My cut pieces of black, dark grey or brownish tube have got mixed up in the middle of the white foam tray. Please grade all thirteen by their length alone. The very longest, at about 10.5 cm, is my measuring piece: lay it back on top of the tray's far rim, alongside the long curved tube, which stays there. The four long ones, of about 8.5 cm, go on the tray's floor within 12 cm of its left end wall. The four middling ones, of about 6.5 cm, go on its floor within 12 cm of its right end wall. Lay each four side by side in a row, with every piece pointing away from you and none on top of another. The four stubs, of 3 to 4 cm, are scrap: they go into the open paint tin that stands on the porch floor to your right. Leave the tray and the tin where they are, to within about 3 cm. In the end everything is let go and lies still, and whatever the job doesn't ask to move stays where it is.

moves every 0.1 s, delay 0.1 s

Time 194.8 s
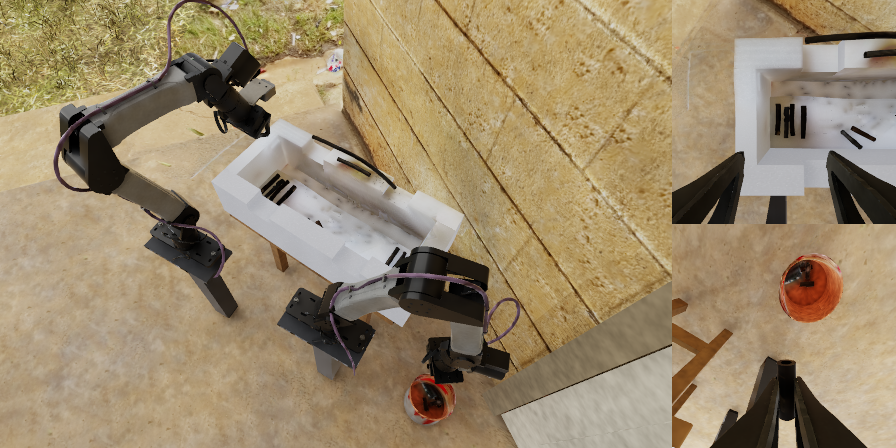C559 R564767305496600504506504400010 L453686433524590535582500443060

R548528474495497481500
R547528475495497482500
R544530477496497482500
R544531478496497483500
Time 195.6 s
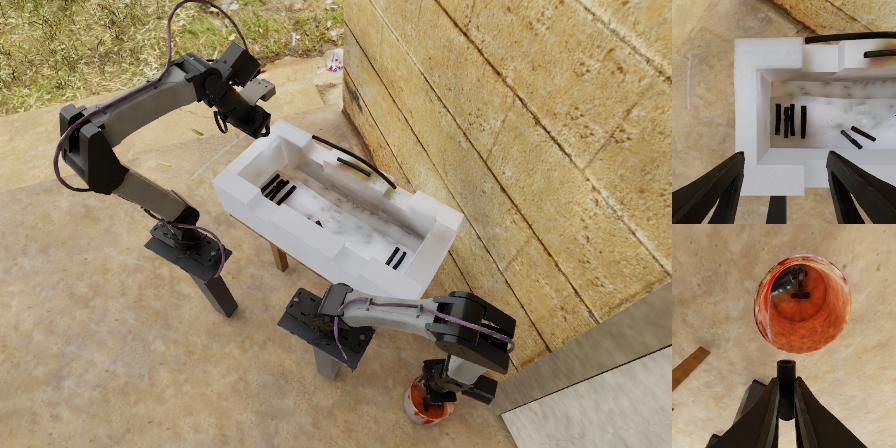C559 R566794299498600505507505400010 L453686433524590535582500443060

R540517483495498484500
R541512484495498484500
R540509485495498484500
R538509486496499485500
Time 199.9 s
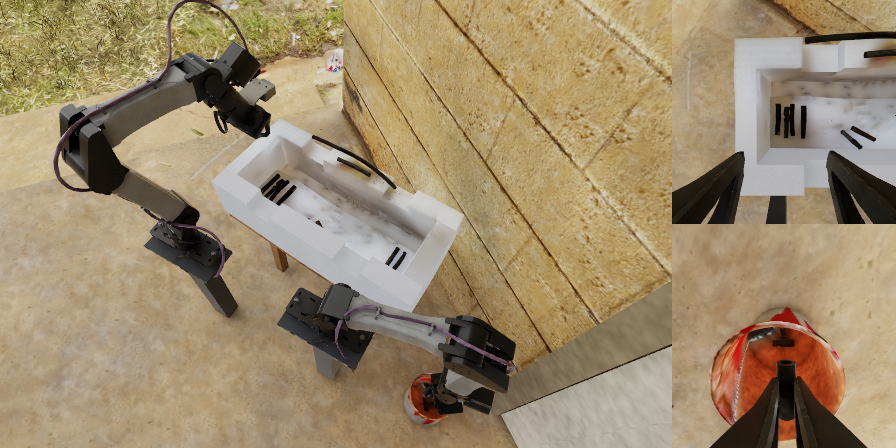C559 R578813295513599501509499400010 L453686433524590535582500443060

R492527503
R493526503
R493526504
R491525504
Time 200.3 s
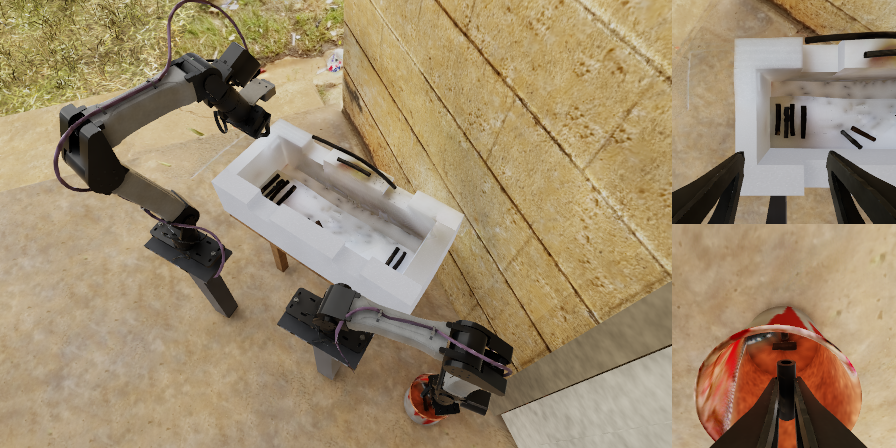C559 R578818295513599501509499400010 L453686433524590535582500443060

R491525504
R491523504
R491523504
R490522505
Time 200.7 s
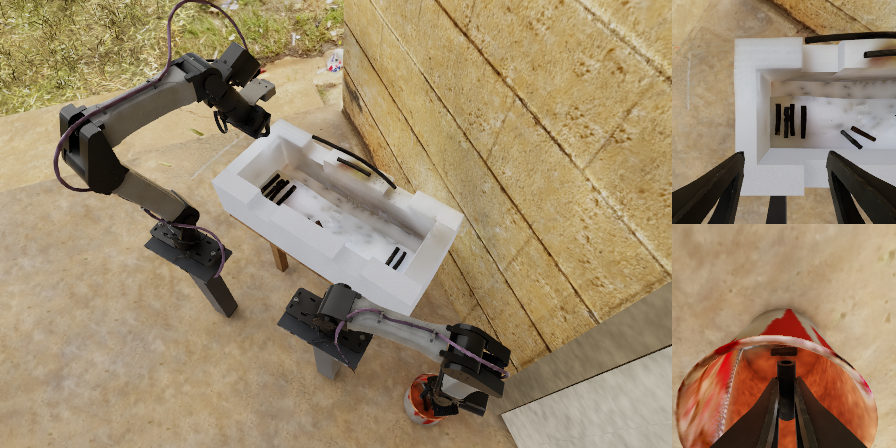C559 R578823295513599501509499400010 L453686433524590535582500443060

R490522505
R489521505
R489520505
R489519505
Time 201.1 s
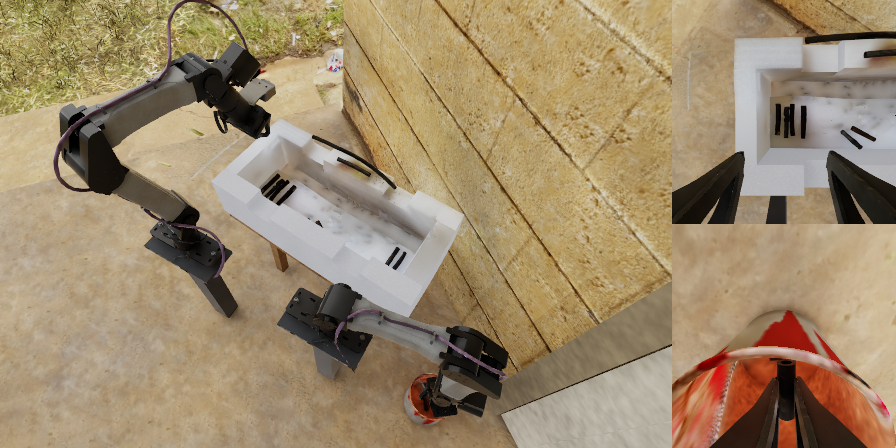C559 R578826295513599501509499400010 L453686433524590535582500443060

R490518505
R490517504
R489516505
R488516505
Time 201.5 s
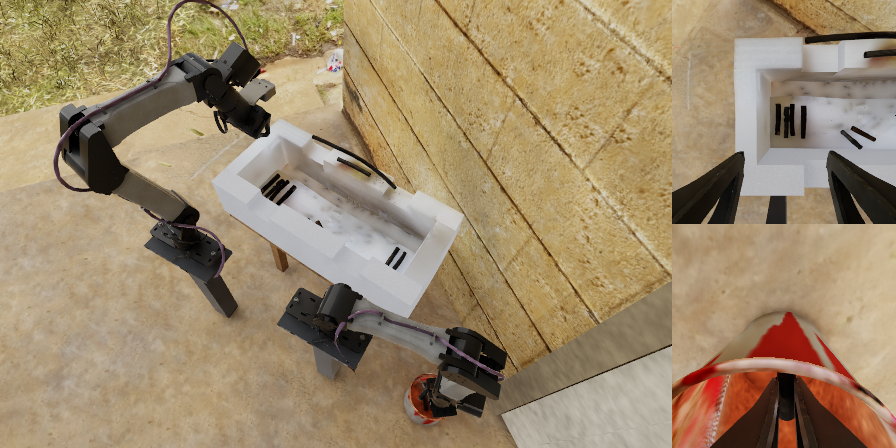C559 R578828294513599500509499400010 L453686433524590535582500443060

R488515505
R488515505
R489514505
R489513505501500502516
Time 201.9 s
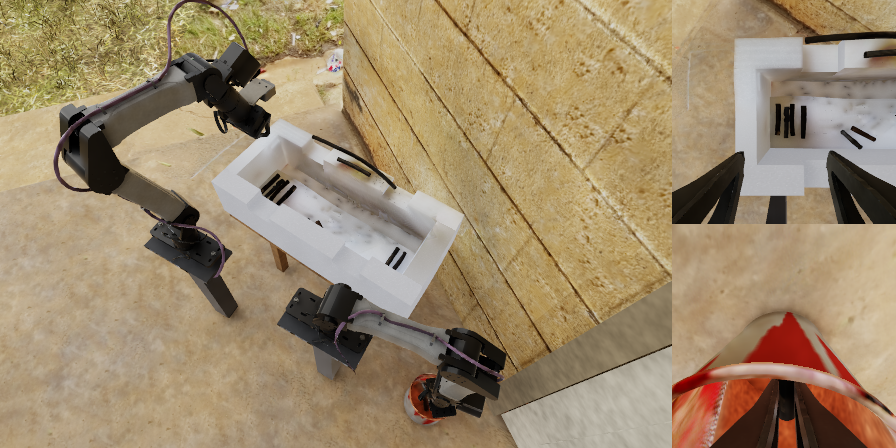C559 R578829294513599501509499400010 L453686433524590535582500443060

R489513505501500502516
R488513506501500502510
R489511505
R493506503
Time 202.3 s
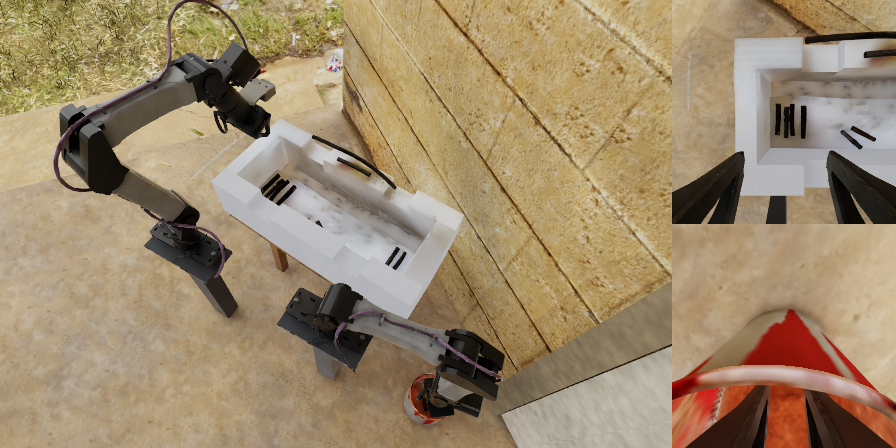C559 R576831295512599501509500400025 L453686433524590535582500443060

hold
R503499499
R503499499
hold
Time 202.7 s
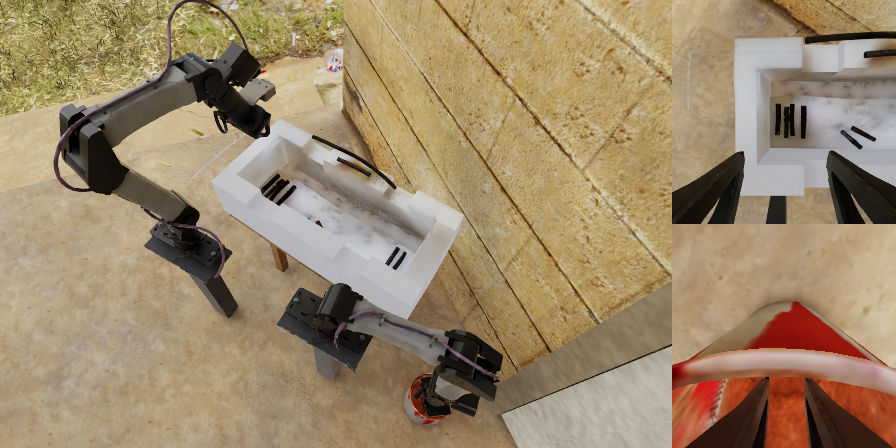C559 R575832296511599501509500400025 L453686433524590535582500443060

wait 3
R500492500
R500485500
R500465500
R508445497
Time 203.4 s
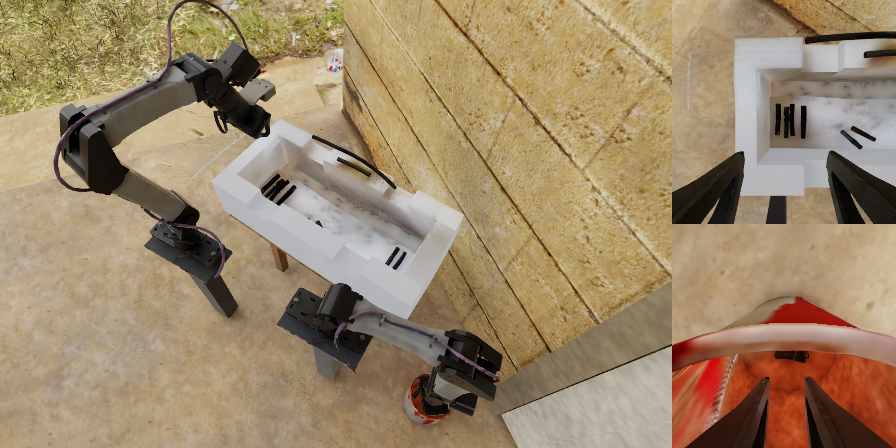C559 R572832297510600502509501400025 L453686433524590535582500443060

R518426493498500497500
R522418491498500495500
R515418493498500497500
R505422498
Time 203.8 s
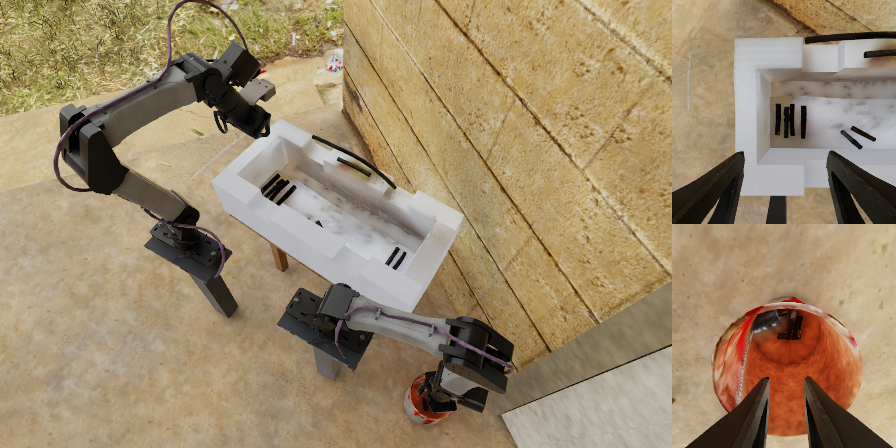C559 R575811296512599501509500400025 L453686433524590535582500443060

R499425504
R495425507
R494425513
R493425518
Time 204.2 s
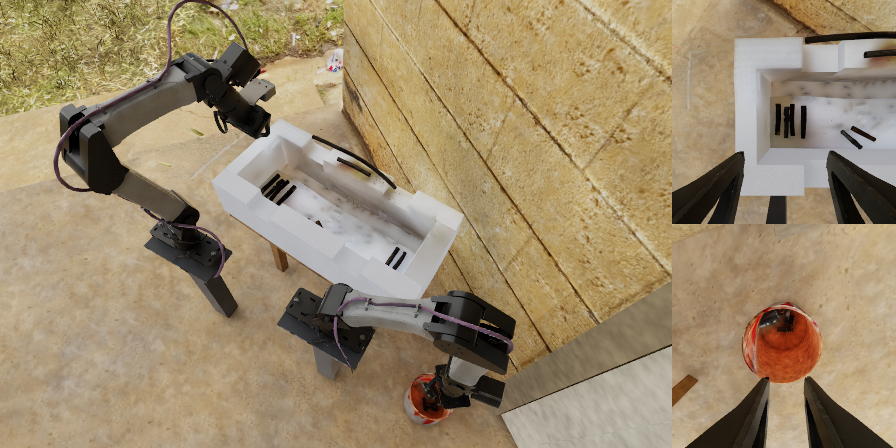C559 R577786295514599500509499400025 L453686433524590535582500443060

R490428525501498504500
R486430529501496505500
R482434533501490508500
R479437536501484510500
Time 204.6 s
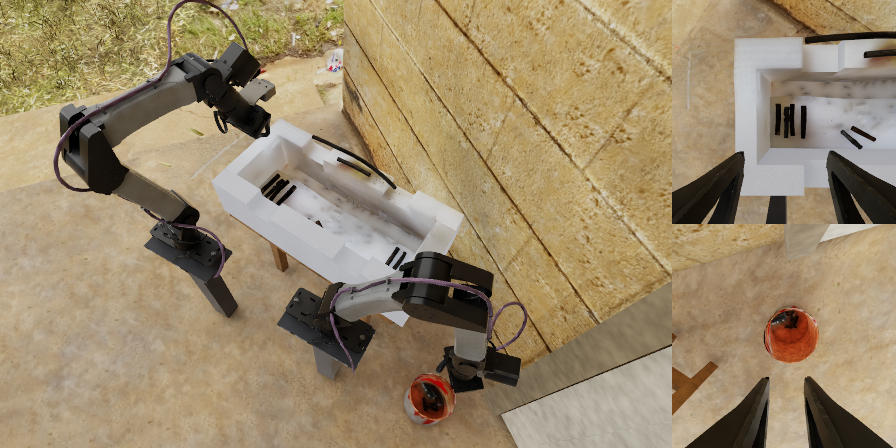C559 R579763302516599501514499401025 L453686433524590535582500443060

R477442539500479512500
R478443540500476512500
R480443539499474511500
R480442538499473511500
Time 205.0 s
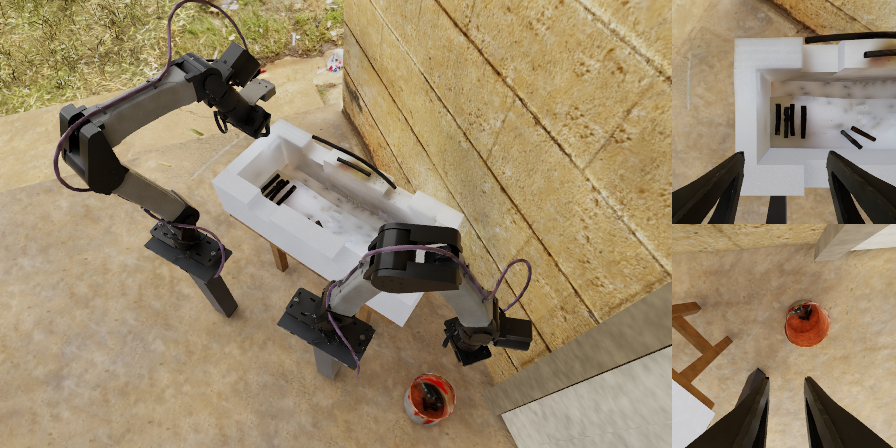C559 R576745314509600504534501406025 L453686433524590535582500443060

R478442538499473511500
R476442538499472511500
R471446540499472511500
R466449542499472511500
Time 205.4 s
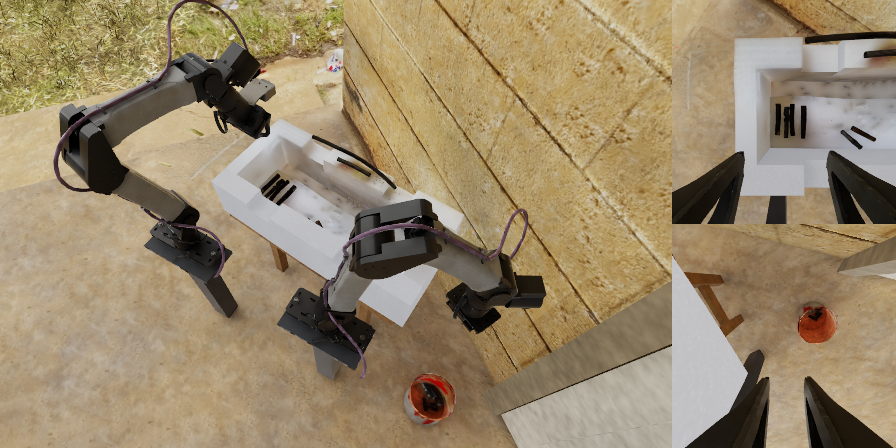C559 R575728328501600506558504419025 L453686433524590535582500443060

R463459540499475510500
R462467536499478509500
R464474531499481508500
R465480530499482507500
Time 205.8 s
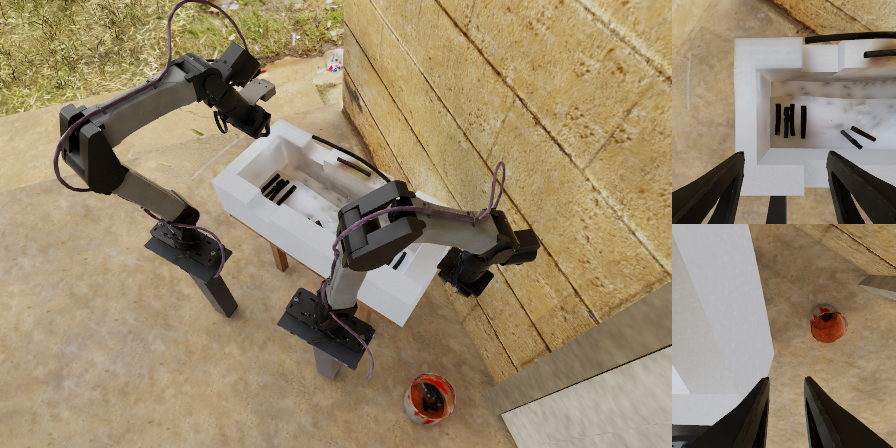C559 R567718342492600504577509437025 L453686433524590535582500443060

R465484531500482505500
R466486531500483505500
R464489530500483505500
R462493529500483505500
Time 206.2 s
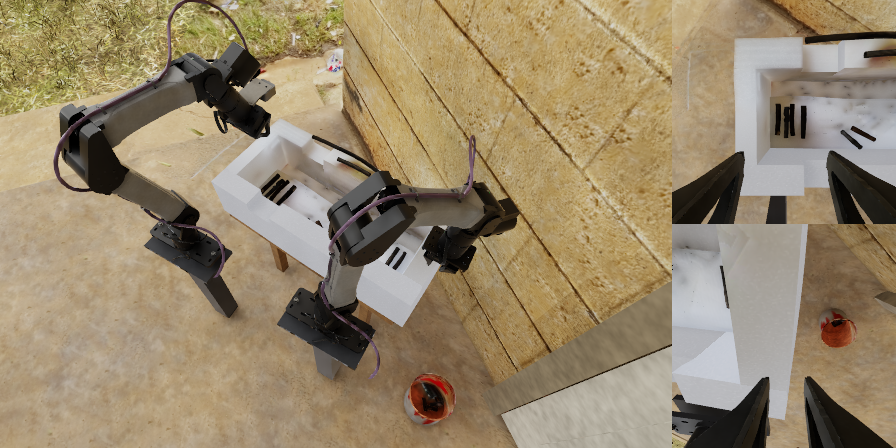C559 R559715353486599501587513453025 L453686433524590535582500443060

R462495527500483505500
R460497526500484506500
R459498524500484506500
R459499523499484506500
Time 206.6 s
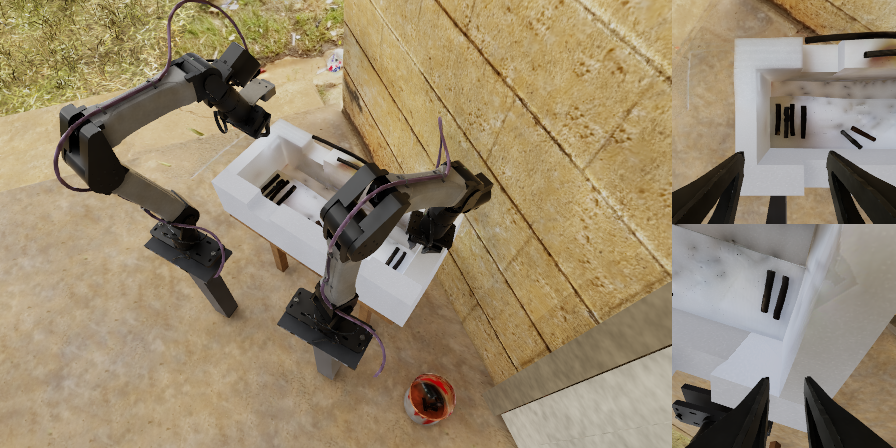C559 R549715364483599499594516471025 L453686433524590535582500443060

R458501521499484506500
R457502520499485506500
R458505518499486507500
R458507518499485506500
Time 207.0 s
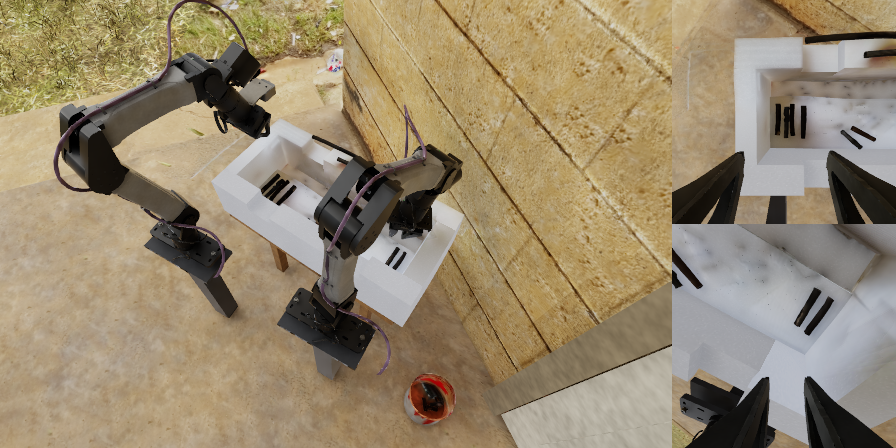C559 R538716374480598496598520490025 L453686433524590535582500443060

R459509518498485506500
R459511517498485506500
R460512517498486506500
R460512516498486506500
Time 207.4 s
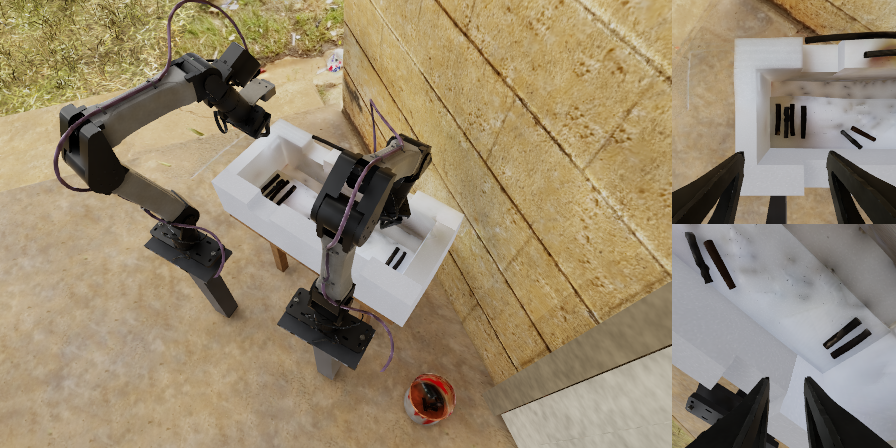C559 R526719381477597491597524509025 L453686433524590535582500443060

R461512516498486506500
R460512516498486506500
R461511518499486505500
R462510520500486505500
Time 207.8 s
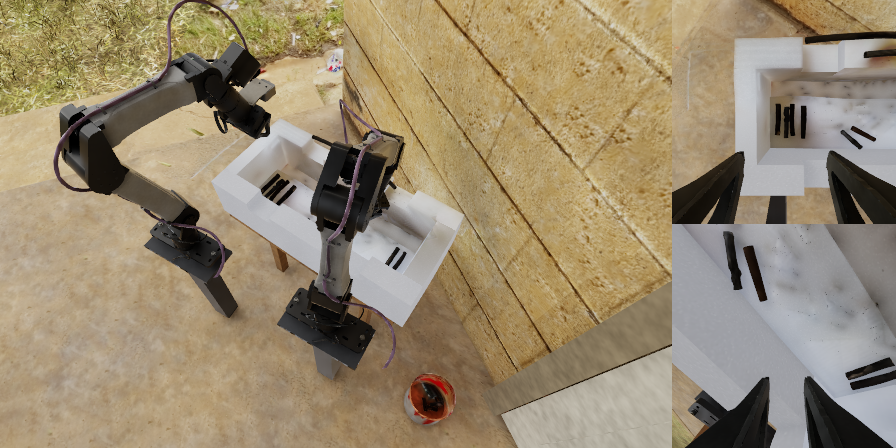C559 R513724387474595485592530525025 L453686433524590535582500443060

R463510523501488504500
R466511523501490504500
R469511520501493503500
R476507515500496502500
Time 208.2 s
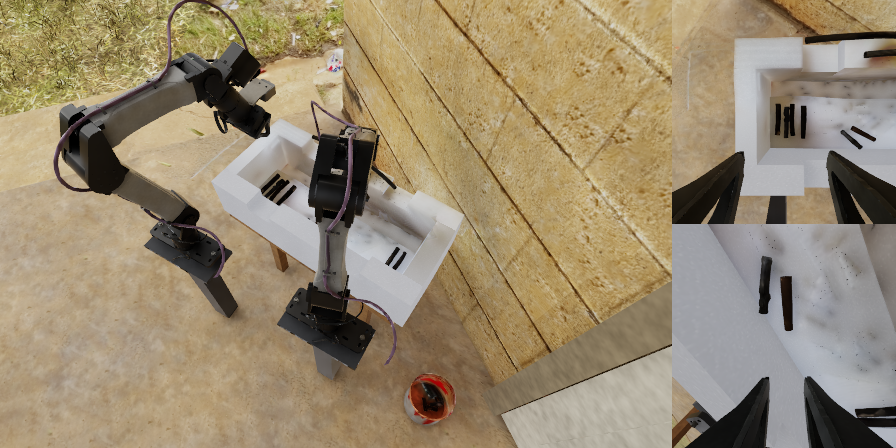C559 R502728394473594481586533539025 L453686433524590535582500443060

R482508511
R486509509
R488510507500500501500
R488509506
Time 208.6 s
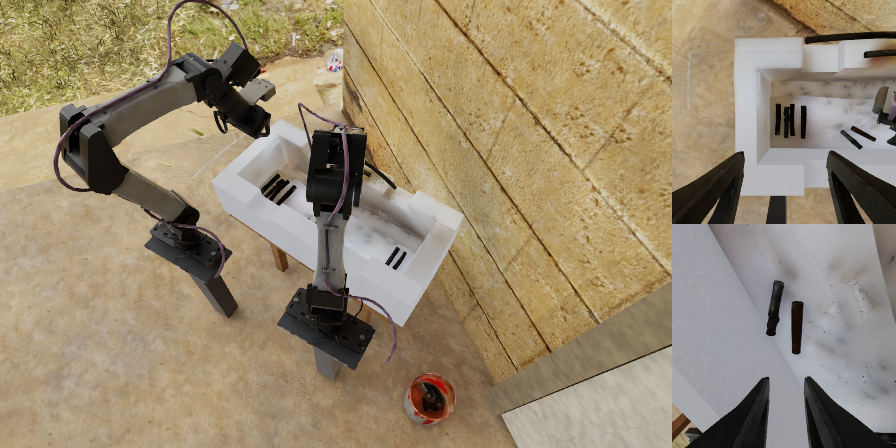C559 R496732397472594480584533542025 L453686433524590535582500443060

R490507505
R491506503
R493506501
R495507500
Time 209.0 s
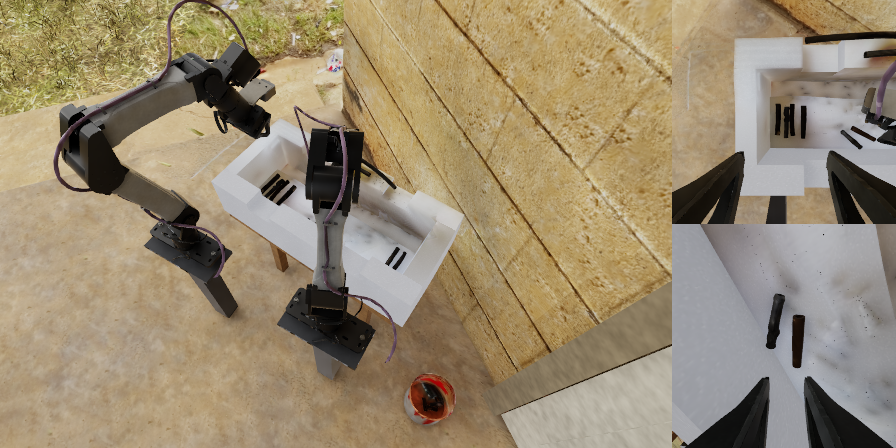C559 R494735399472594481584533543025 L453686433524590535582500443060

R495508498
R496507497
R496505495
R496503494497500501500
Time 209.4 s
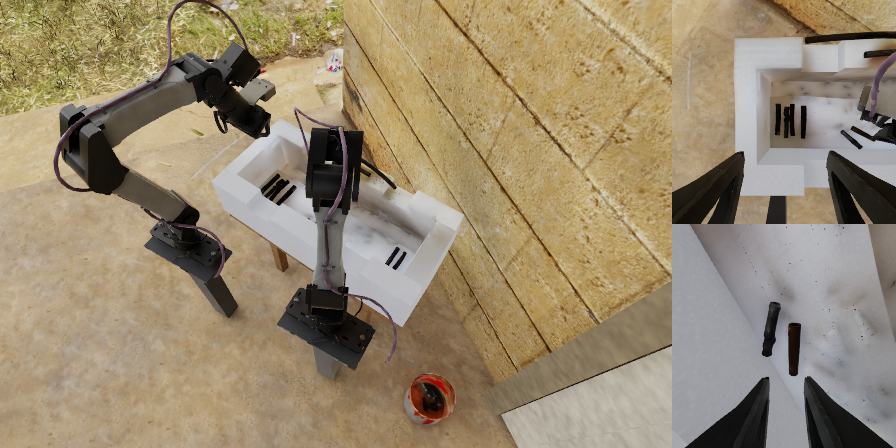C559 R494736401472595483584532543025 L453686433524590535582500443060

R495502493497500501500
R495502492497500501500
R495502492497500501500
R496502493497500501500
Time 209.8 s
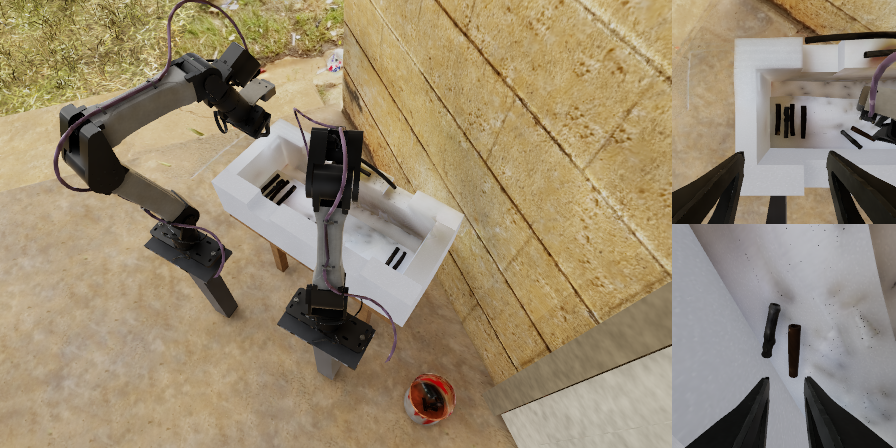C559 R494737401472594482584533543025 L453686433524590535582500443060

R498501495
R499500497
R500500497
R500500497
R500500497
R500500497
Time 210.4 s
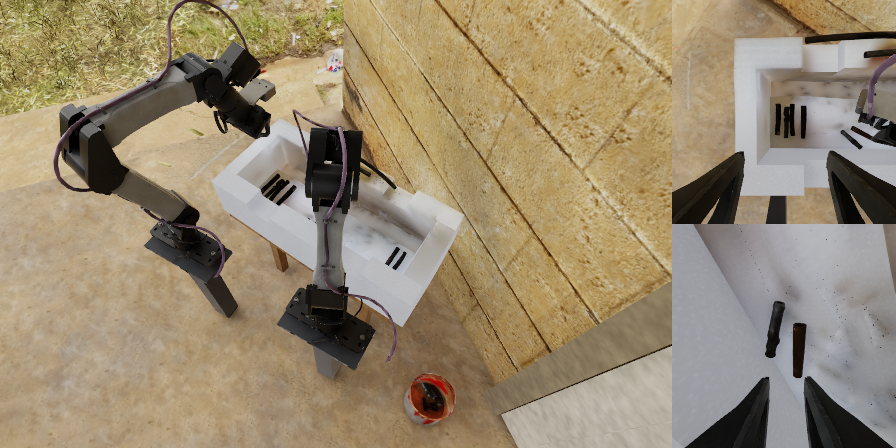C559 R493737400472594481584534542025 L453686433524590535582500443060

hold
hold
hold
hold
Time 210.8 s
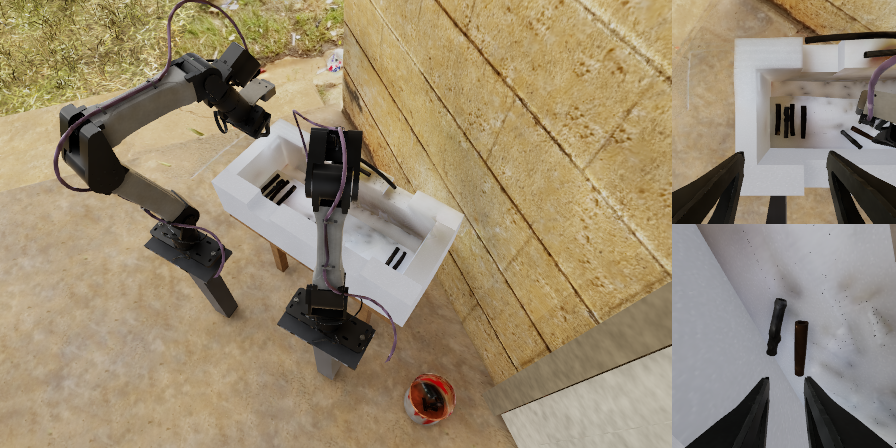C559 R493737399471594480584534542025 L453686433524590535582500443060

hold
R500505500
R501509499
R501519499
R502524502
R502522505
R502519508504500499500
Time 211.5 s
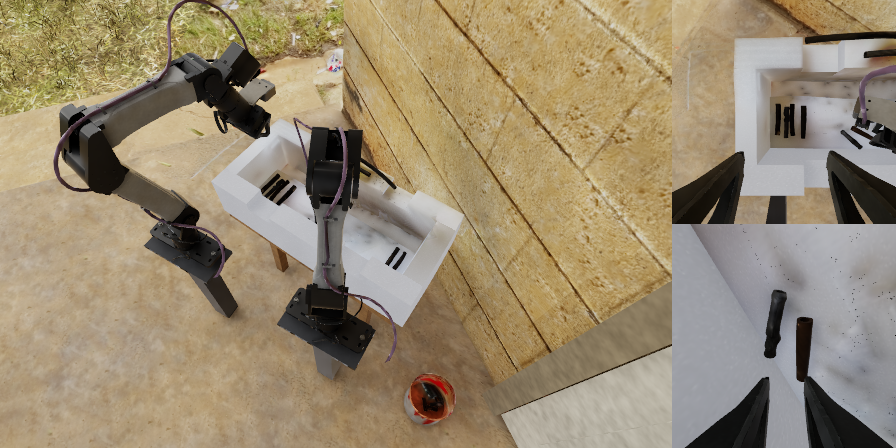C559 R493743396471593476584536540025 L453686433524590535582500443060

R502516510505500499500
R501515509504500499500
R501512508504499499500
R500510507504499499500
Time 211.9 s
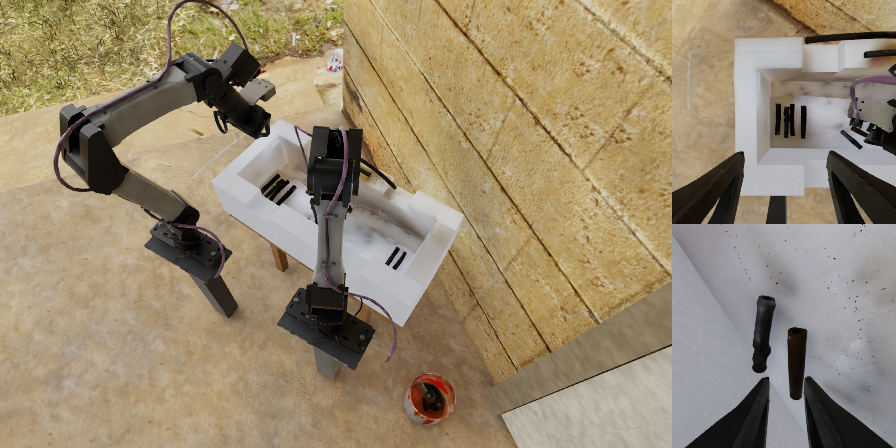C559 R493748396471593477584536541025 L453686433524590535582500443060

R500509507504500499500
R499510506503500499500
R500509506503500499500
R499507506503500499500
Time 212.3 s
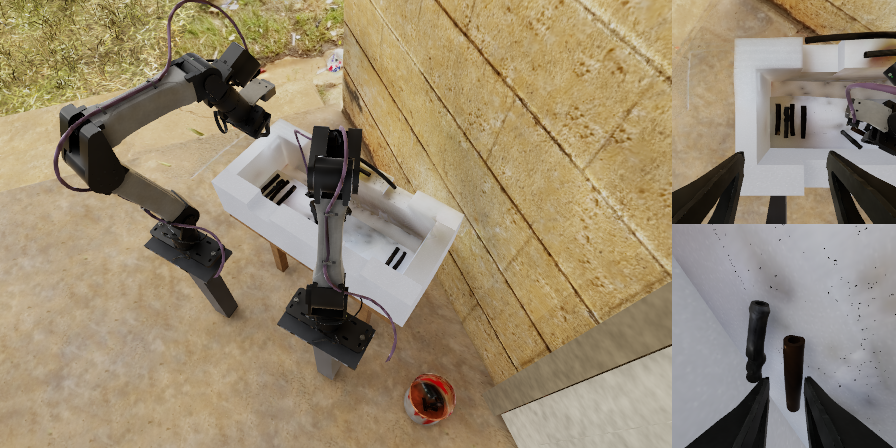C559 R492750396471593477584536541025 L453686433524590535582500443060

R500506506503500499500
R500506506503500499500
R500506506503500499500
R500505506503500499495
R500506506503499499495
R500505506503499500495
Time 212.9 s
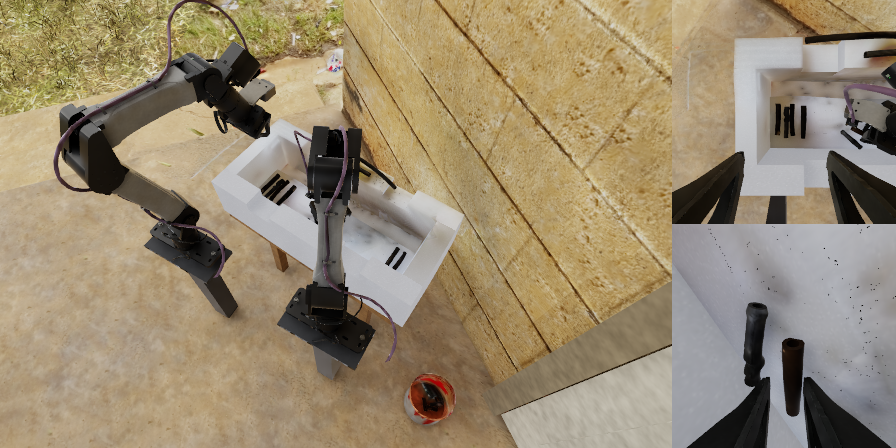C559 R492751396471593478584536541022 L453686433524590535582500443060

R500505505503499500495
R500505505503499500495
R500504504502500500495
R499504503502500500495
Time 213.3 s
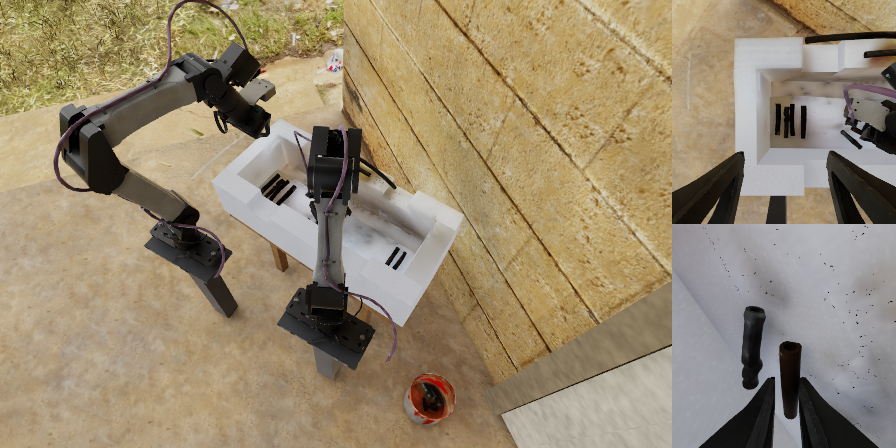C559 R492751397471593478584535541016 L453686433524590535582500443060

R499504503502499500495
R499503502501499500495
R499503502501499500495
R499503501501499500495
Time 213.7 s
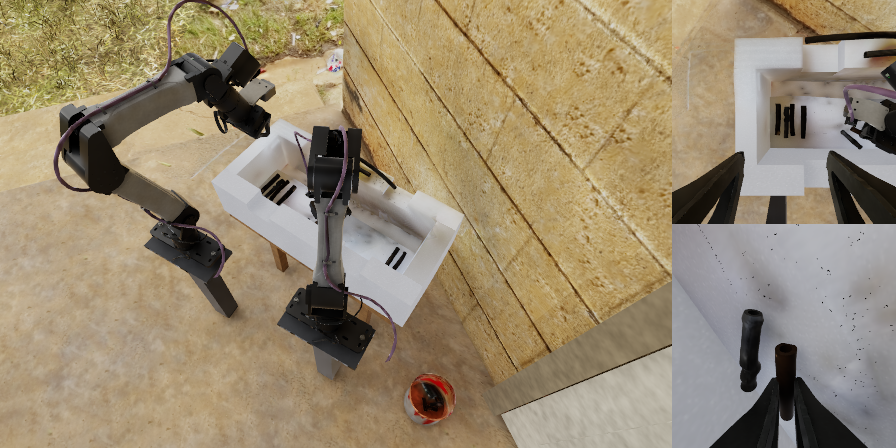C559 R492751397472594479584535541010 L453686433524590535582500443060

R499503502501500500495
R499503501501500500495
R499503501501499500508
R499503501
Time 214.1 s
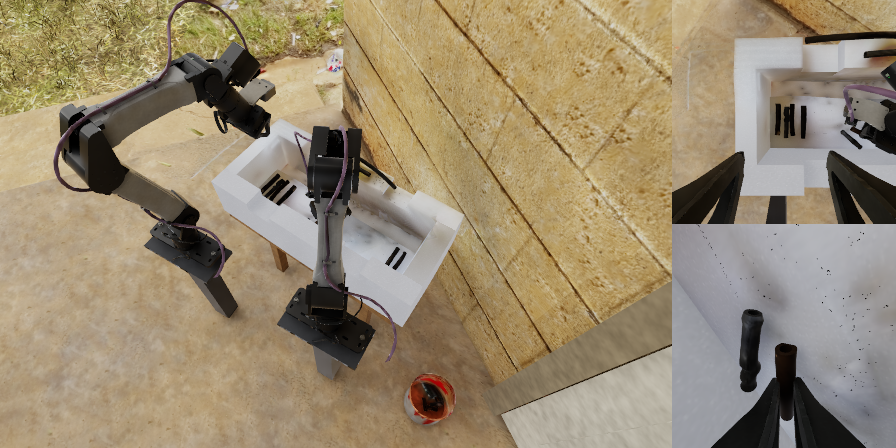C559 R492751397472594479584535541009 L453686433524590535582500443060

R499502501
R499502502
R499502502
R499503501
R499503501
R499502501
R502496503
R504490504
R507474503501504498500
R510459503502508497500
R518451500504515494500
R525449498506521492500
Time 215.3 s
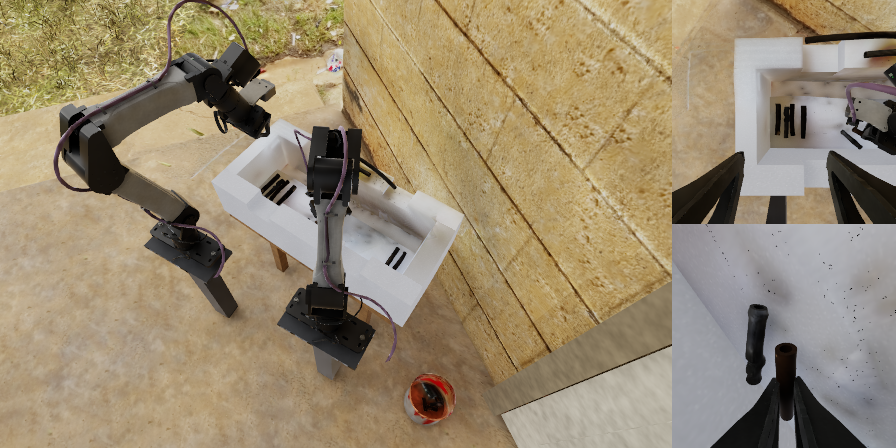C559 R493748397472594480586534539009 L453686433524590535582500443060

R533460491505525490500
R537471484502526489500
R540480483501527489500
R542483485503527488500
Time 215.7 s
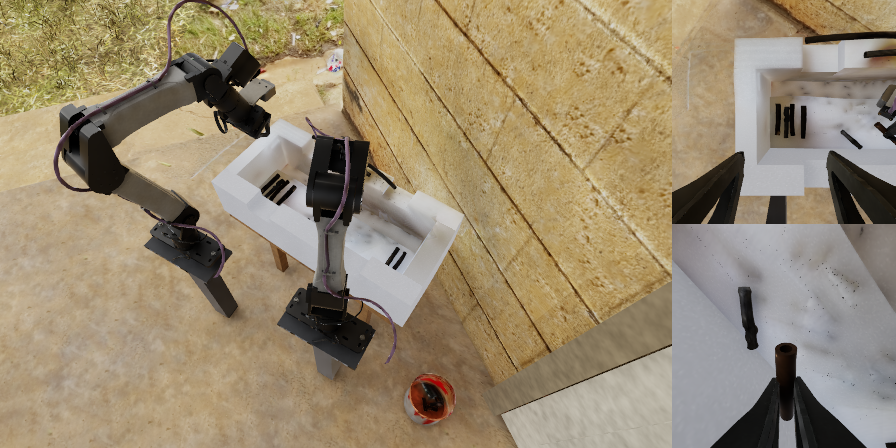C559 R500738394475596491594526520010 L453686433524590535582500443060

R543486488505527488500
R544487490507526487500
R545488492507526487500
R545489493507526486500
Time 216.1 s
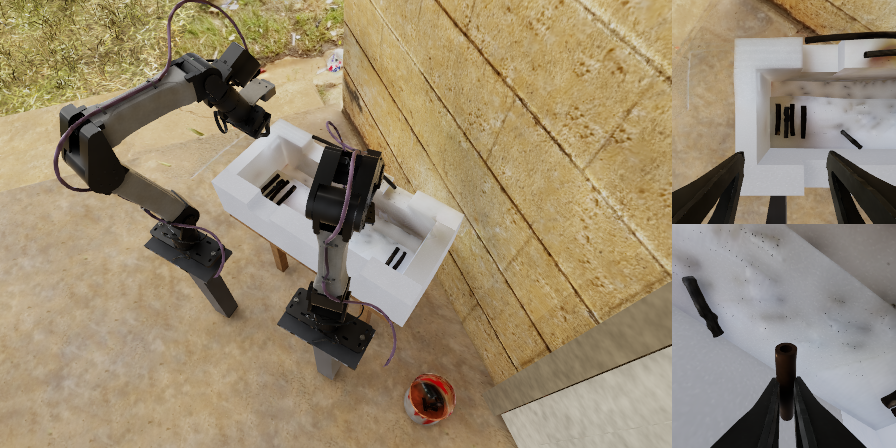C559 R511736388482598498598518494010 L453686433524590535582500443060

R546489493507526486500
R546490492508526486500
R546491492508526486500
R543491494507524486500
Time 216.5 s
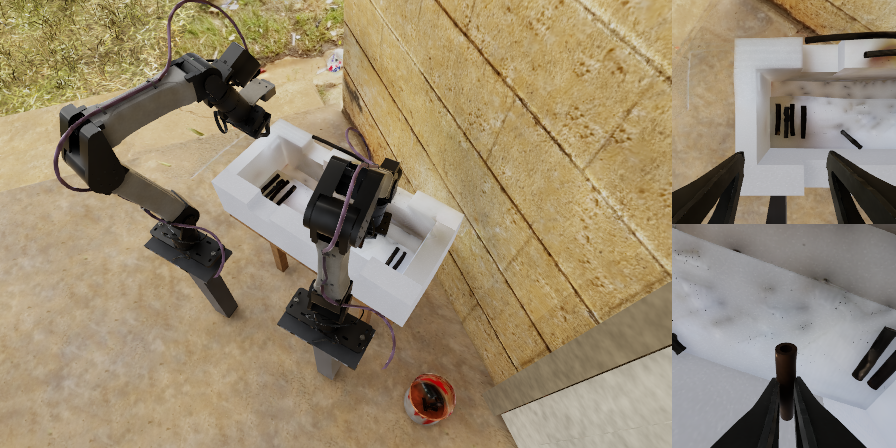C559 R522737383492600505595509469010 L453686433524590535582500443060

R536491497506519487500
R531493499506515489500
R528494499505512490500
R526495500505510491500
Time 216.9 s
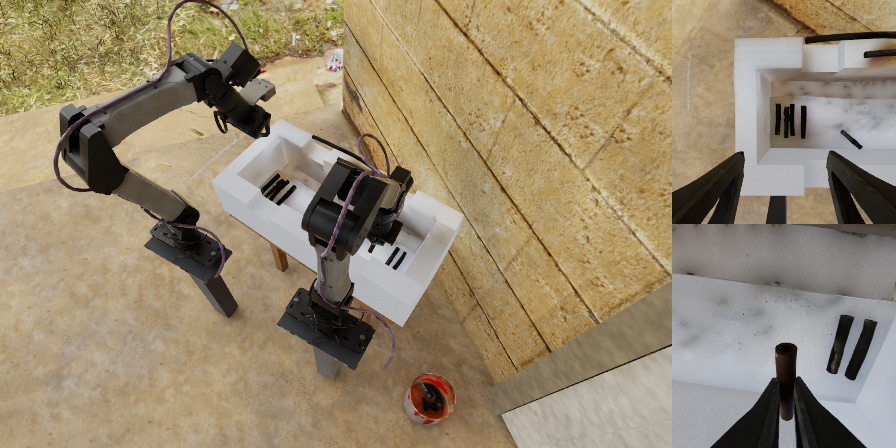C559 R529738380499600508588505453010 L453686433524590535582500443060

R524494501505509491500
R522495501504508492500
R519494501503506493500
R516495502503505494500
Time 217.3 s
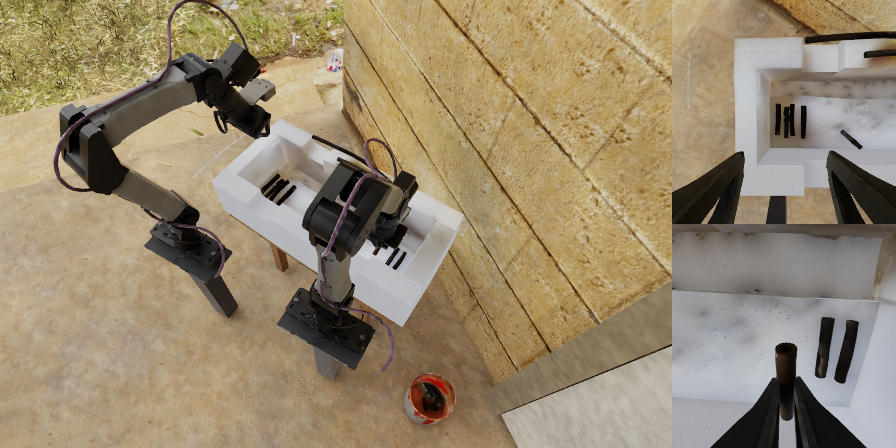C559 R533739379503599510585503448010 L453686433524590535582500443060

R514498501502504494500
R512501500502504495500
R512500500501503495500
R512498501501503495500
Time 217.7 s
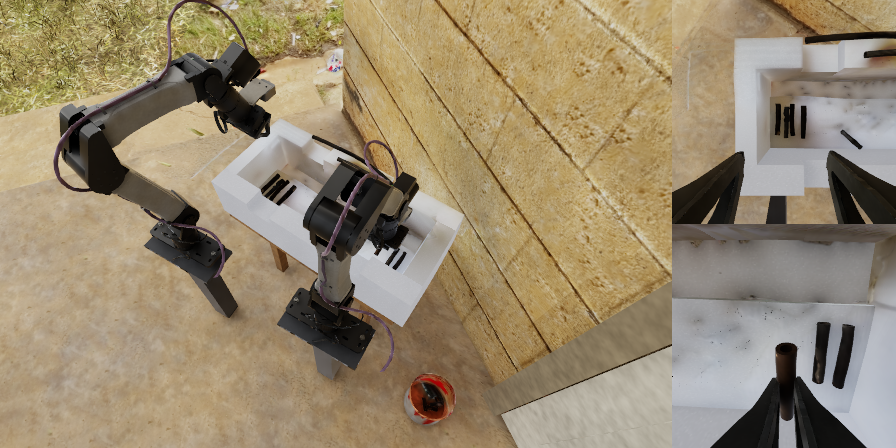C559 R534740379504599511584502446010 L453686433524590535582500443060

R512495501501503495500
R512494501501503495500
R511494500501503496500
R511494500501503496500
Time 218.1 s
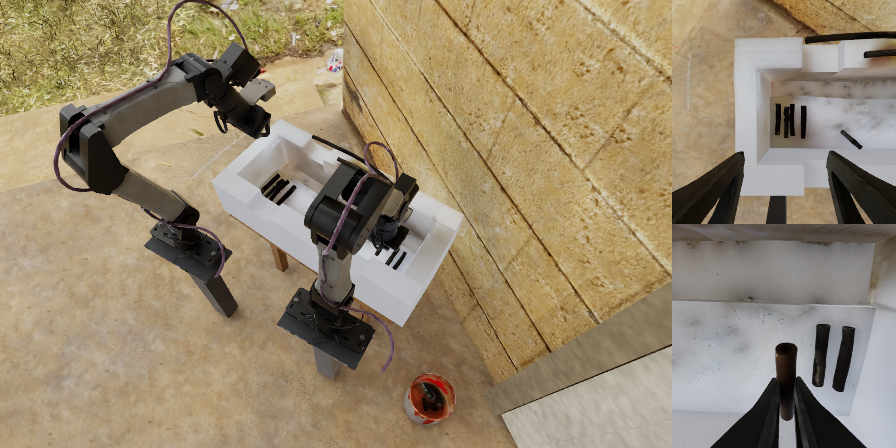C559 R534741380505599511584502446010 L453686433524590535582500443060

R509494501501502496500
R507495502501501497500
R505495503
R504495503
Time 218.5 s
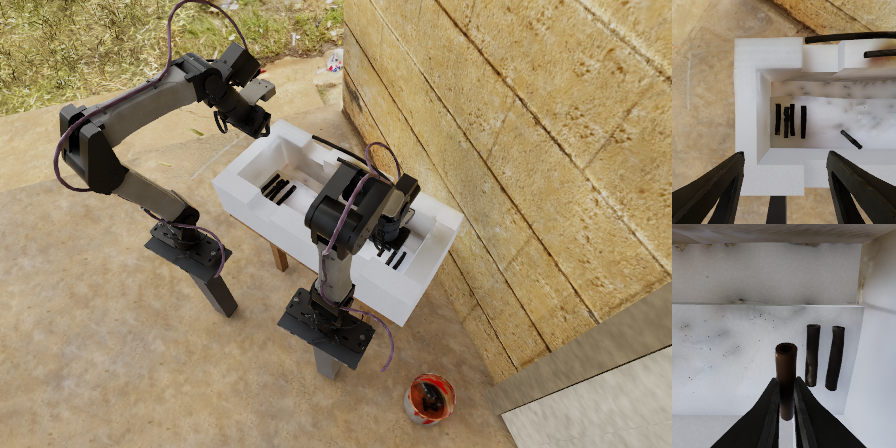C559 R536741379507599510583500444010 L453686433524590535582500443060

R503495504
R502495504
R502497503
R501498502
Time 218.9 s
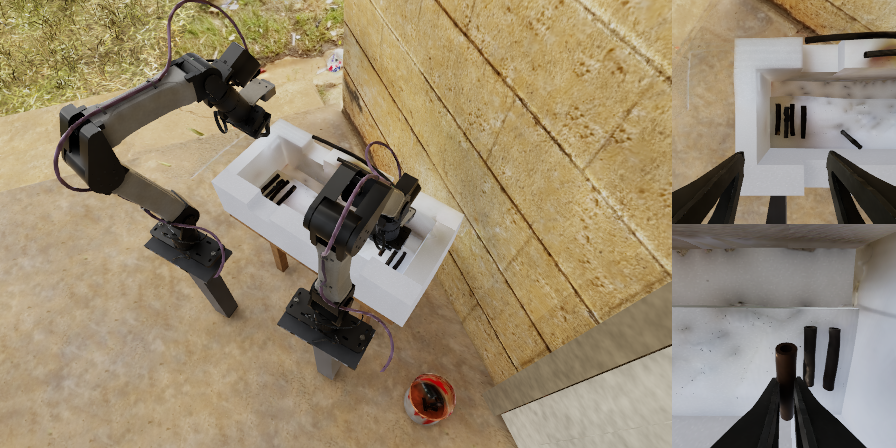C559 R536740379508599511583499444010 L453686433524590535582500443060

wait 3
R499505499499500501500
R498511497498500502500
R498520496496500504500
R497529495494500505500
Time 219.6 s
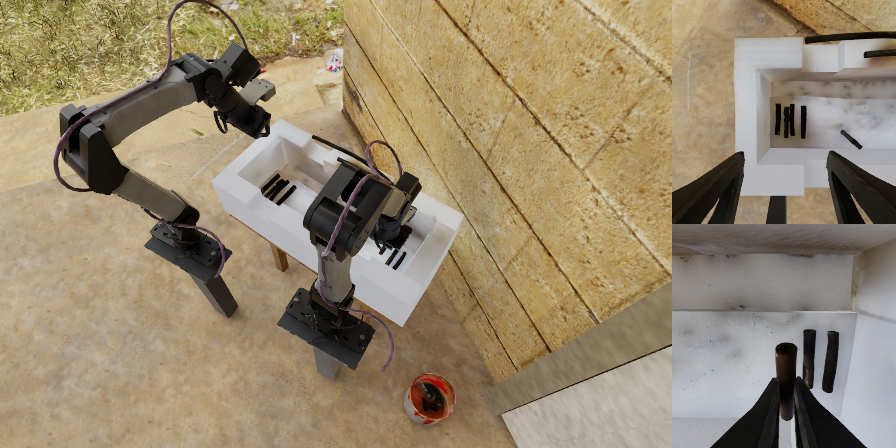C559 R537740380509599512583499444010 L453686433524590535582500443060

R496531495495500505500
R497527497497500503500
R499519500
R498516498
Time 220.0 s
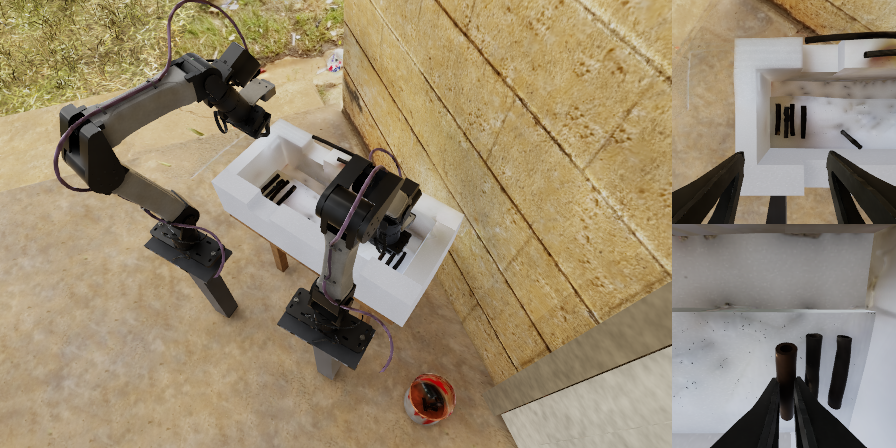C559 R537747379506600508583499444010 L453686433524590535582500443060

R496513495
R495512493
R494511492497499502500
R493511491497499503500
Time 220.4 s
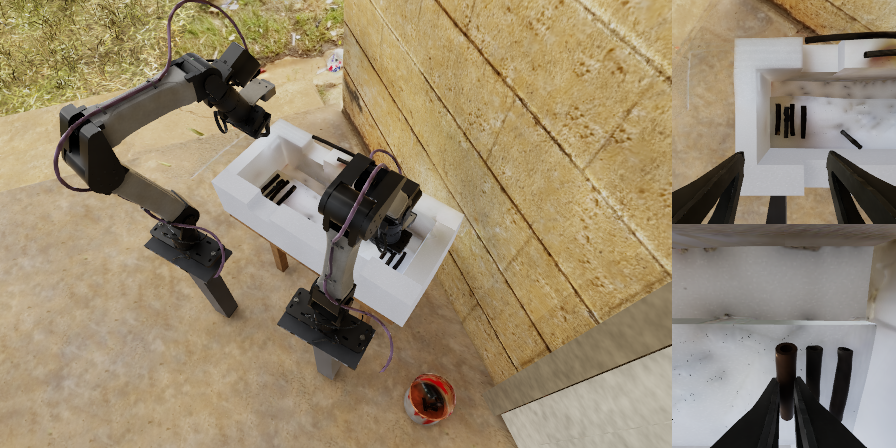C559 R538748381507599509582499443010 L453686433524590535582500443060

R492511491497499503514
R491511490496499503507
R492510491497499503500
R495506494498499502500
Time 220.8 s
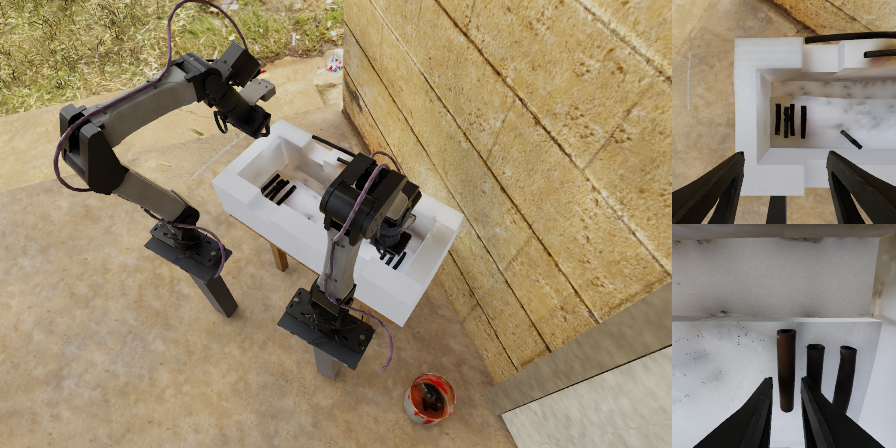C559 R537750379506599508582499443019 L453686433524590535582500443060

R497503498
R499500500
hold
R499494499
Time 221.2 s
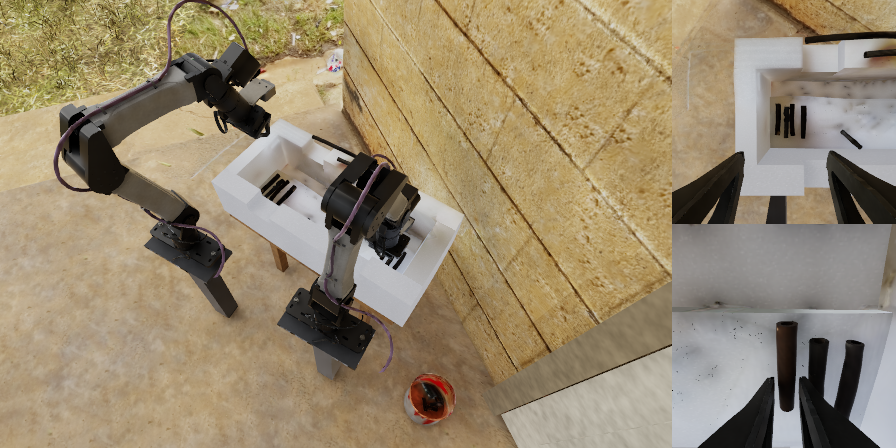C559 R536751378505600507583499444017 L453686433524590535582500443060

R498488500
R497473501499498501500
R497457503499496501500
R490448509498490503500
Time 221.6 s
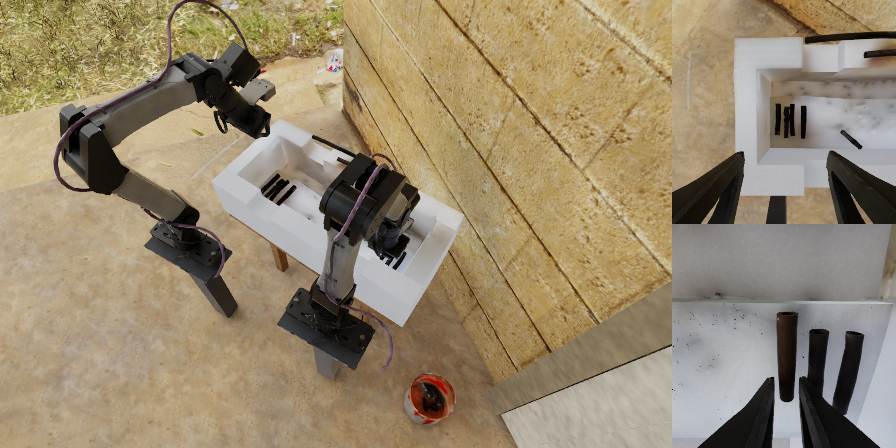C559 R536748377504600505583499445017 L453686433524590535582500443060

R480449512495485505500
R465462511492481508510
R457472508489481510510
R455481507489482510507
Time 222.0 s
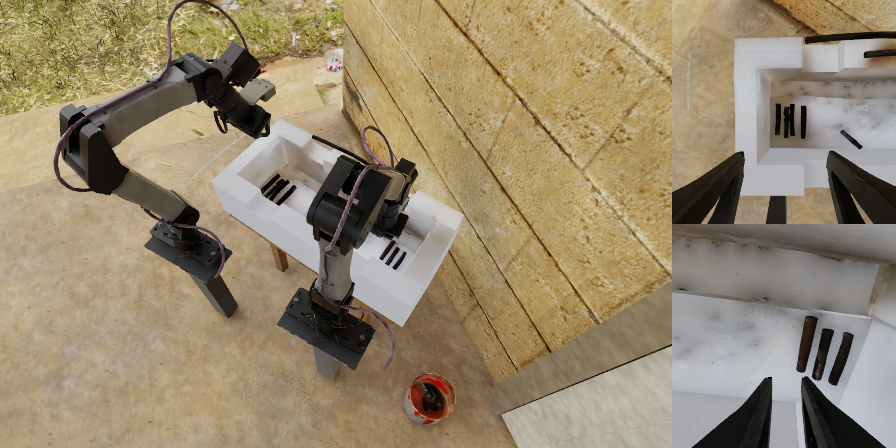C559 R532735384501600503591500458023 L453686433524590535582500443060

R457486509490483509500
R457492509489483509500
R457494510489483509500
R458494512490483508500
